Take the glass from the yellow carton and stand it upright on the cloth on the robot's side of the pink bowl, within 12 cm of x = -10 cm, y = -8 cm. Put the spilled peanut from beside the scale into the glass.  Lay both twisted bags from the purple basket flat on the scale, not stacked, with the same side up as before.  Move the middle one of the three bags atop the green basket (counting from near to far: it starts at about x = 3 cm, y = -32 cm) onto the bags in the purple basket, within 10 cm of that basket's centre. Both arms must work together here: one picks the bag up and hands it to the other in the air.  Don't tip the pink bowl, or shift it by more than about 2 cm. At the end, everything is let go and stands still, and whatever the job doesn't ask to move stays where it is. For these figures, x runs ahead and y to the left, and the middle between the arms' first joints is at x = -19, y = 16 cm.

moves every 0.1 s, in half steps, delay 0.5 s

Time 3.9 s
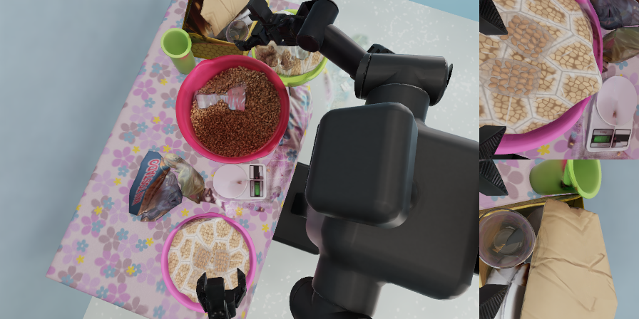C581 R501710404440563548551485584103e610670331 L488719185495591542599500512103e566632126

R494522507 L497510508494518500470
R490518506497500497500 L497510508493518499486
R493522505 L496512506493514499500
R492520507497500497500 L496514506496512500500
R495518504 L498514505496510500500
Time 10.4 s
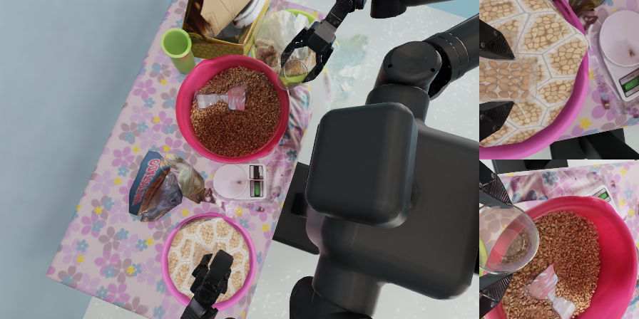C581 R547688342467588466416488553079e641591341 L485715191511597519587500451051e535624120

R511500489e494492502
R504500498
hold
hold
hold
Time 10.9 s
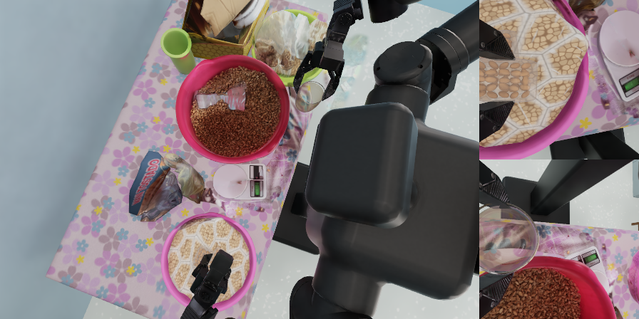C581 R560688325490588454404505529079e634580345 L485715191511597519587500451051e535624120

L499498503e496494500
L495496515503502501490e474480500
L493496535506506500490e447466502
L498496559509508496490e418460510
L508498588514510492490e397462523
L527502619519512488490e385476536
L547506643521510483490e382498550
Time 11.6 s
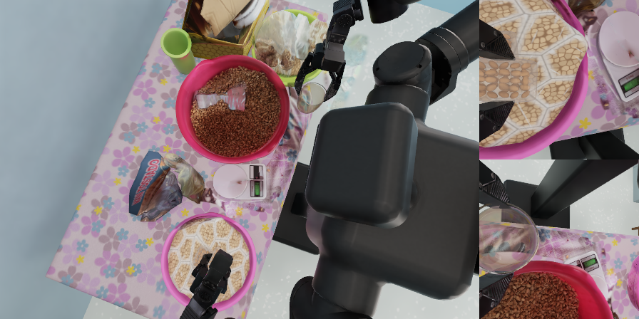C581 R561688324492588453404506528079e633580346 L485715192511597520587500451051e532622120

L571504657524508479490e391520562
L586498657528506478490e408538566
L590492641525504477490e430546561
L577490609518502480490e451544550
L551492566510500487490e472532533
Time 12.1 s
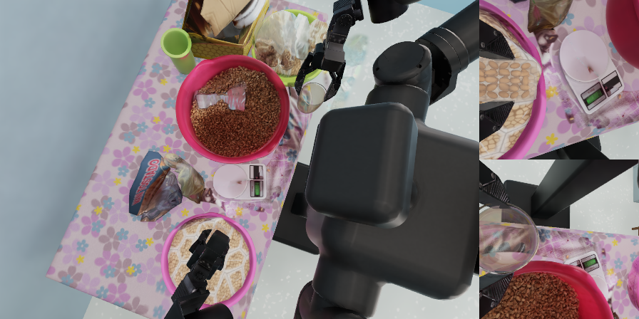C581 R561688324492588453404506528079e633579346 L486713216517592534585504447051e511616126

L523498525504500494490e490514513
L508502503
hold
L502504499
hold
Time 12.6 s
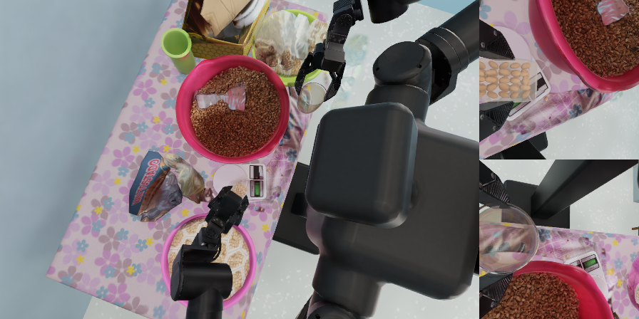C581 R561688324492588453404506528079e633579346 L503710250533579551584500446051e492623139

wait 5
R501512497500504500490 L499510503498496501490
R501522497500506500490 L499520507494490500490
R502526495499506498490 L502524510494488500490
R502526495500506500490 L503522514494490502490
R503526497500506500490 L503522512494490500490
R503526497499508498490 L503522514496490500490
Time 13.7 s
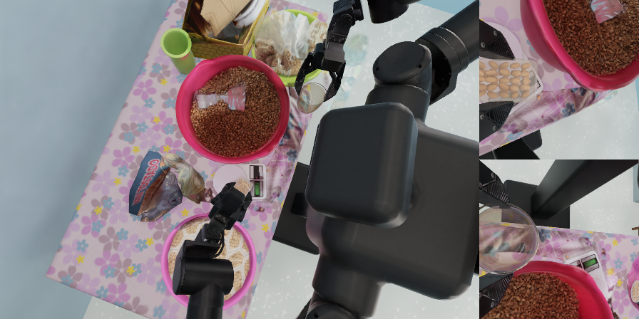C581 R561688324491588453404506528079e633580346 L505710252534578552584500446051e490625141

R501526497502508499490 L500524511494488502490
R503526497502506499490 L502522510494488502490
R501526493500506500490 L503520514494490500490
R502526495500506500490 L501522513494488500490
R503526497499506498490 L499522513494488502490
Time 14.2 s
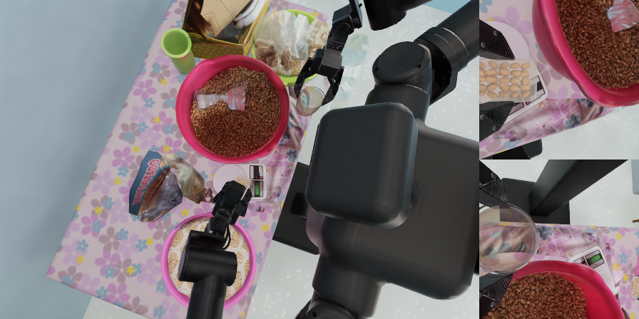C581 R561695324489588454406506534079e632581348 L504717254527582551590498456051e488628145

R503526497499506498490 L503524512494490500490
R500526496502506499490 L502524514496490500490
R503528497502506499490 L501522513496488502490
R501526493500506500490 L502524510494488502490
R503526497500508500490 L503524512494488500490
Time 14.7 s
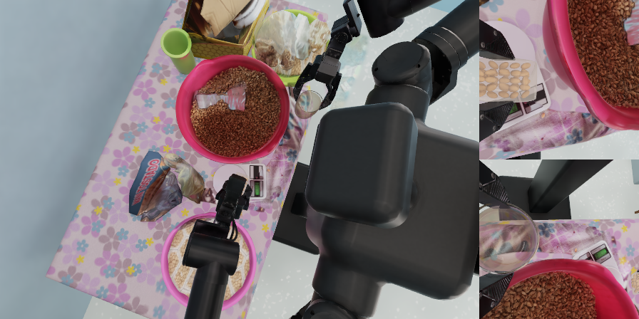C581 R561701323487589456408506540079e631583350 L504723257520585549594497466051e485632150

R503526497500506500490 L502522514494488500490
R503528497500506500490 L501522513494490500490
R503526497502506499490 L501522513496490500490
R505526496501506497490 L501524513494488502490
R502526495500506500490 L501524513494488502490
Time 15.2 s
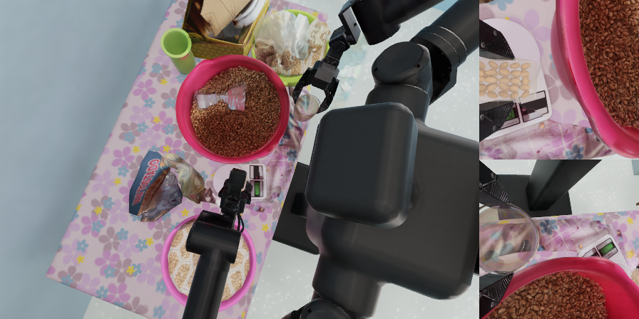C581 R562707323485589458411506546079e629585353 L503729259513588546597498477051e484638156

R500526496500506500490 L503524514496488500490
R503526497499506498490 L500524511494488500490
R500526496500508500490 L503524512494490500490
R501526497502508499490 L503524514496490500490
R502526495500506500490 L502524510496492500490
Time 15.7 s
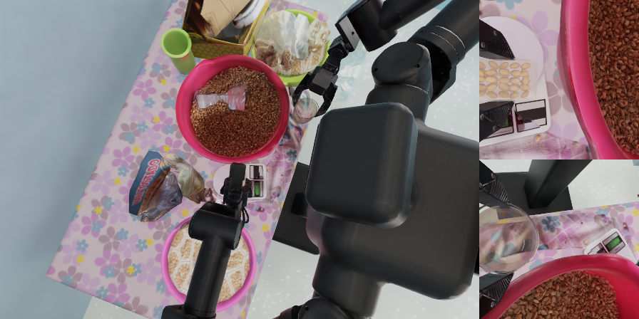C581 R562714323483590460414506551079e627589356 L503736261507591542599498488051e483644162

R500526496500506500490 L502524506498494501490
R500526496500506500490 L500524506498496501490
R498526496500506500490 L503528501
R501526497502508499490 L503528501
R501526497502506499490 L504522500
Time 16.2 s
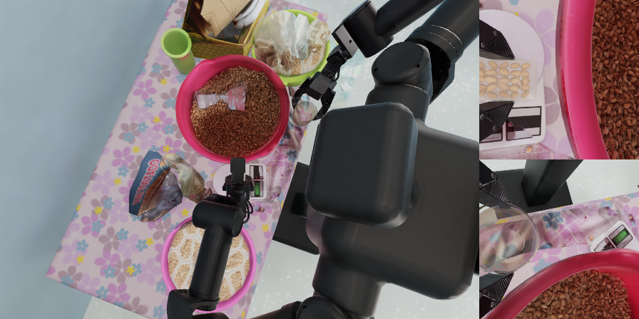C581 R563721322480590462418506557079e625593359 L503743264501593537600499499051e485651168

R502526495500506500490 L504514500
R498526496500506500490 L503506501500498500514
R500526496500506500490 L502504499499498498513
R499526498502506499490 L503502501499500498510
R503526497502506499490
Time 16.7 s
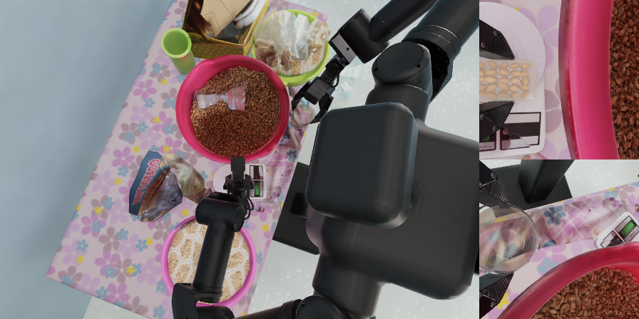C581 R563728322478591464422506562079e622597362 L502749265499593536600500502051e486654171

R498524496500504500490 L501486502
R500526496500504500490 L500476500
R497526499 L494470500
R500526496 L493470499503502501500
R497526499 L492472497504504500505
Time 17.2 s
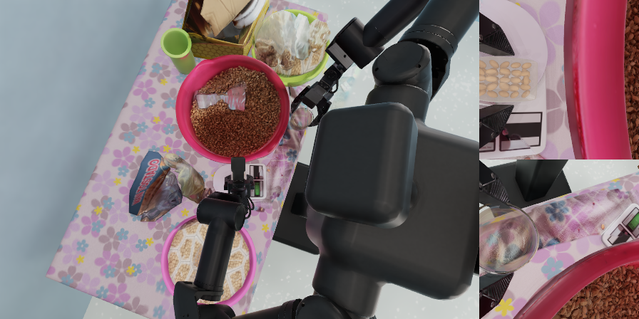C581 R564734321477591466426506567079e618602365 L503751265500593536600499502062e487655171

R497526499 L493472492504504500505
R497520499 L490472491504506500500
R499514498 L492472490506510500500
R497508499500502500525 L491472489506510500500
R500506500500502500524 L494474485506510500500
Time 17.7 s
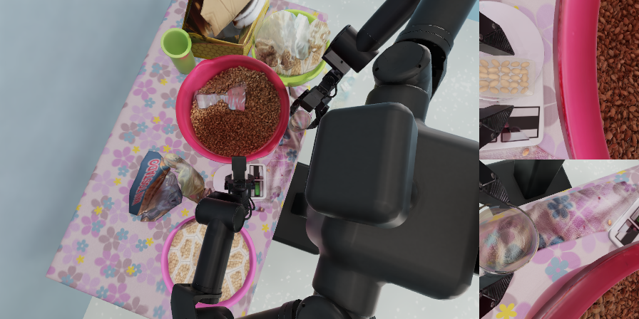C581 R564741321476591467428506569079e614607367 L504745265501593537600499501063e486653170

R501504502500500500521 L492474486508512499500
R498502501500500500509 L493476483508512499500
R497488499 L491474484506510500500
R497476499 L493474483506510500500
R496472502 L492474486506510500500
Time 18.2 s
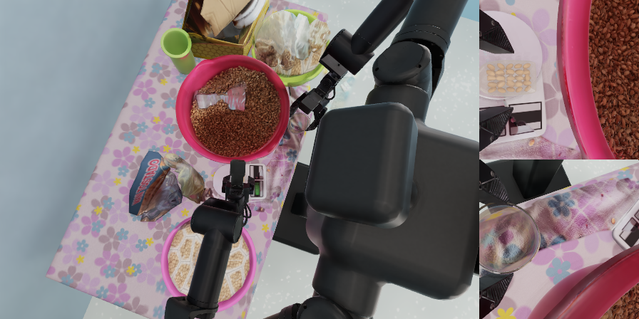C581 R564745320476591467428506569087e611610369 L503738263505591542600498493067e484647164

R494472502 L493476483506510500500
R496472500501504502500 L492474486508512499500
R496472495501508502500 L493476483506512500500
R497474493500514500460 L491476484506510500500
R496476491500520500460 L495474487508510499500
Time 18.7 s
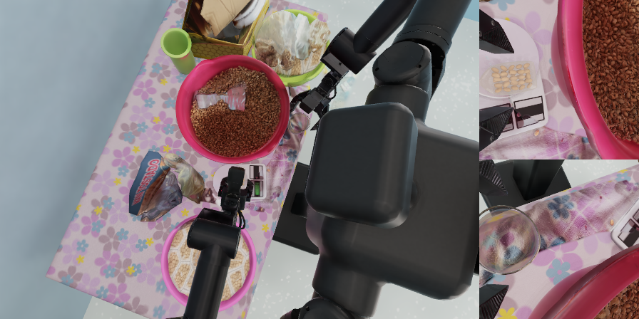C581 R564742320476591467428507569103e613608368 L502732261511587547598497482067e485640156

R497476486501524502460 L494474485506510500500
R499478481499526503460 L495474483506510500500
R501478480498528501464 L492474486508510499500
R501478480498530501474 L493476483506510498500
R498478479498530501487 L491476484506510500500
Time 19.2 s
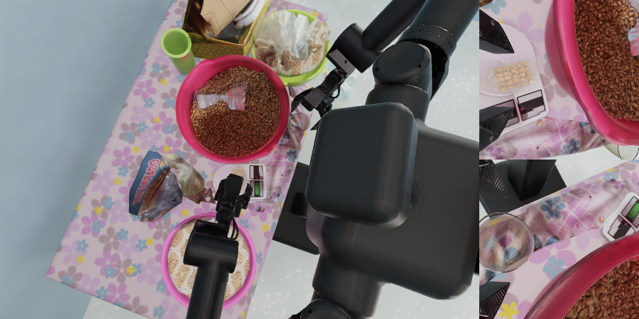C581 R564735319473591469434506575090e618603365 L502725258518584552596498471067e486634149

R500478478498530501500 L492476486508510499500
R498486486500516500500 L494488490504506498500
R500496494 L493498492
hold
hold
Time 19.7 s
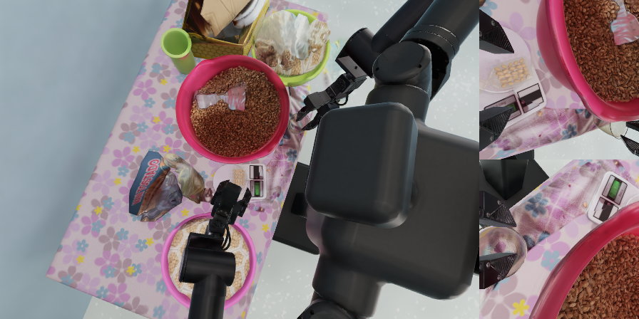C581 R563730316466591476453506588034e622600362 L502719255524580555592498462067e489629144

hold
hold
hold
hold
hold
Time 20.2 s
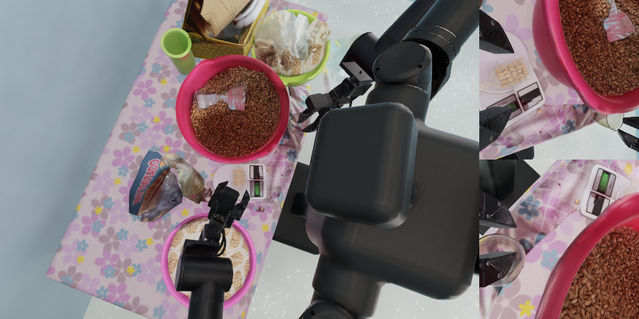C581 R564728313463591480465506593031e624599361 L501716254527578557590499457067e491627141

hold
L480504482499498503500e509494490
L428510430492494507500e534476462
L376516354484490513500e566454434
L357512286474488517500e594436423
L378506243467488515500e605432429
L417496255468490511500e597440445
L458494327476492504500e567462468
L483494427490496502500e528486489
L493496488
hold
